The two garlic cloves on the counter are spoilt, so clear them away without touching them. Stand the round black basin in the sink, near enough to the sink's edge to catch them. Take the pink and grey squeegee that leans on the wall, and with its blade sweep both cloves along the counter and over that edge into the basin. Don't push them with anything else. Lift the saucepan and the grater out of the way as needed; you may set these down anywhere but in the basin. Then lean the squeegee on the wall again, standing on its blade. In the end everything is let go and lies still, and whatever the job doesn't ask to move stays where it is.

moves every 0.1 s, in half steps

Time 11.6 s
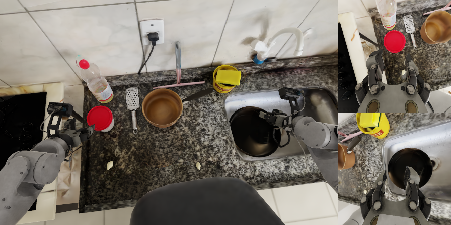C569 R593697326475577559595530502051e637652216 L420680308514573567599493487058e377629195

R394482535511494489500 L360502459505502509506e540228444
R433484525509496487500e496488554 L383504465501494506500e540346466
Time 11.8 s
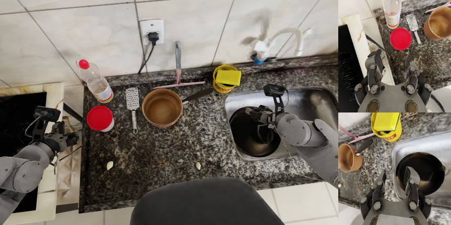C569 R583695329475574562596528505051e639640223 L408680305514572568599495485062e380606190

R435484529510498481500e464610556 L383502469501492508507
R383490542512498485500e433696581 L391496470508500503507
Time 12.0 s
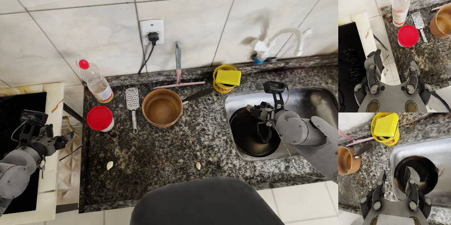C569 R583692332480574565597523504051e638633226 L399680302514570570599496484066e383600187

R330492550513494487500e404742612 L353494464510496505510
R287490558517492490500e373778635 L357494463508496503506
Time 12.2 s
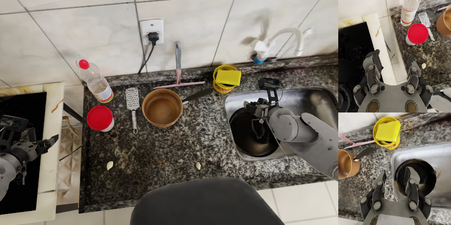C569 R579690336485572567599517504051e636631233 L386679299514567573599497484072e385596185

R252490562519490492505e343802648 L375496469506496503507
R234492562519490496505e315818647 L396496475506498505505
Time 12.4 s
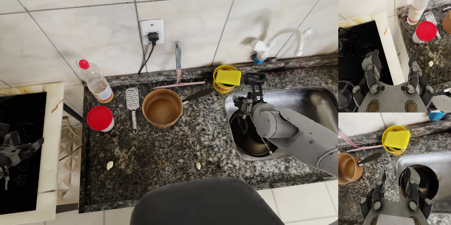C569 R564688343489569572599511504054e630633247 L375678296513566574599498484076e385596184

R239496555516490498505e295820627 L429498482
R281496537512488497500e299800575 L453500487502496502500
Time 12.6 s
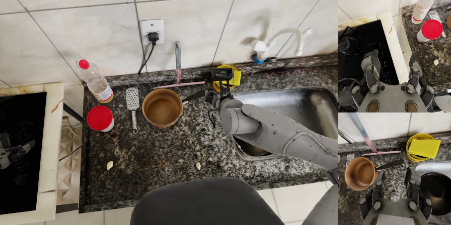C569 R539687348484565574599511511056e618638263 L369678295512565575599500485078e385596184

R352490545515498490500e307776534 L479500494
R368480550517506488500e297770517 L490502495
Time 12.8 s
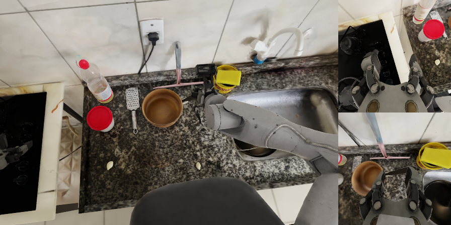C569 R527686352481562576598509516057e609639270 L367678294511565575599500485078e385596183

R385488560513510487500e291770500 L496502498
R386490590516514486500e267770495 L496502498
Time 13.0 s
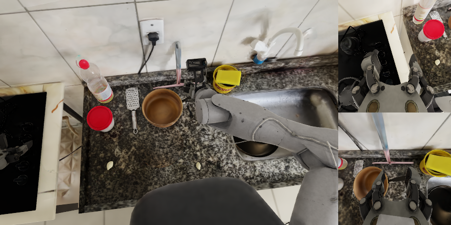C569 R518685361484559579599506516057e600639275 L367678294511565575599500485078e385596183

R412498569509512491500e294772470 L496502498
R465508547503512494500e343770441 L496502498
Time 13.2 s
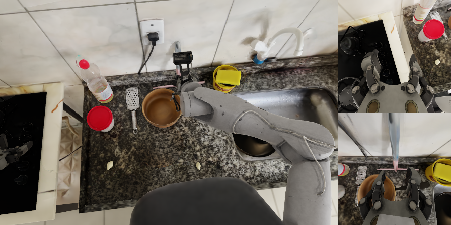C569 R511685367487558580599503514057e589640280 L367678294511565575599500485078e385596183

R491506525502510496500e377768429 L496500498
R493502505e398768423
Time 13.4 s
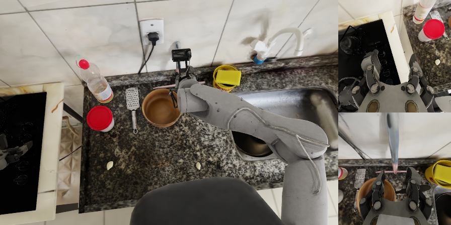C569 R511685370488558581599503512057e586640281 L367678294511565575599500485078e385596183

R496502498e408766420
Re408766420
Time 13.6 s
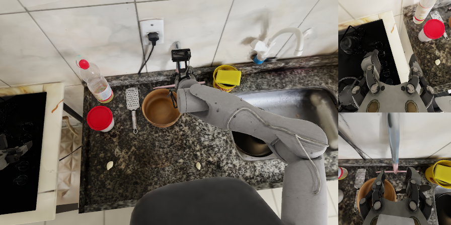C569 R510686369488558581599502512057e586640281 L367678294511565575599500485078e385596183

Re410766420
Re410766420
Re410766420
R498504520500500500500
R496510538
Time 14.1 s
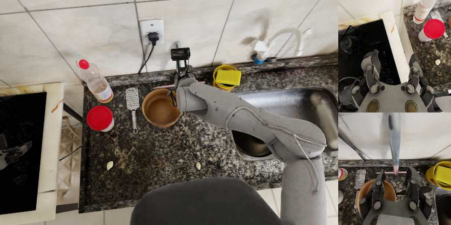C569 R510686372488558581599503513057e584640281 L367678294511565575599500485078e385596183

R495514550502500500500
R492516553e459484510
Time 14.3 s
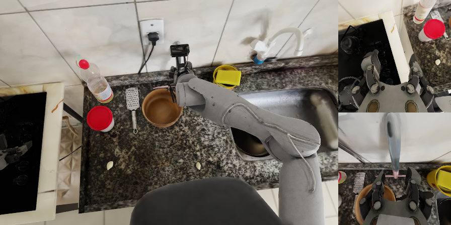C569 R509688377488558581599503513057e581639282 L367678294511565575599500485078e385596183

R495512544e461478508
R498500536
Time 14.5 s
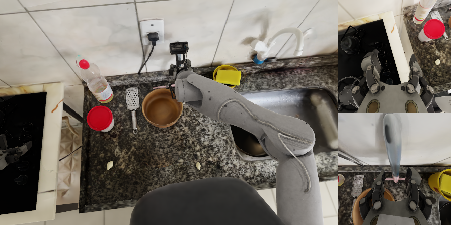C569 R509689381488558581599503513057e578638282 L367678294511565575599500485078e385596183

R498498520502500498460
R499500506502500498460
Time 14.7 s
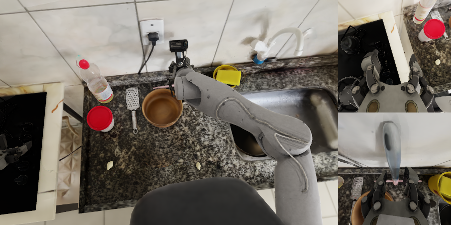C569 R509689383488557581599503513036e576637283 L367678294511565575599500485078e385596183

R498500500500500500460
R500500500500500500474
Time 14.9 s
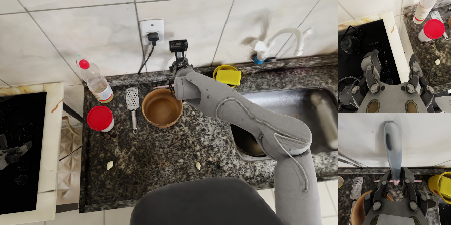C569 R509689383488557581599502513025e576637283 L367678294511565575599500485078e385596183

R500500500500500500477
R500500500500500500477
R500500500500500500477
R501474490506500501490
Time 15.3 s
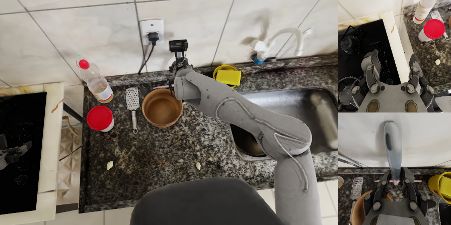C569 R509688382489557582599502512025e577637283 L367678294511565575599500485078e385596183

R502450478512500501490
R500408484512500501490e526438497
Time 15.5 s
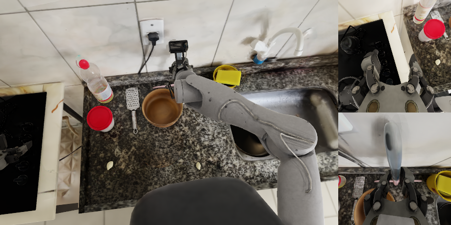C569 R508684380488554583599502512025e579634282 L367678294511565575599500485078e385596183

R501380494506500501490e513410495
R484372478506490499490
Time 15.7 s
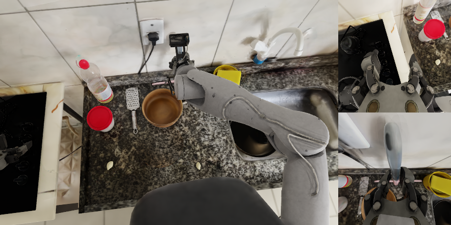C569 R508671379487553584599502514025e580626282 L367678294511565575599500485078e385596183

R465392452504480500490
R444446420500470500490
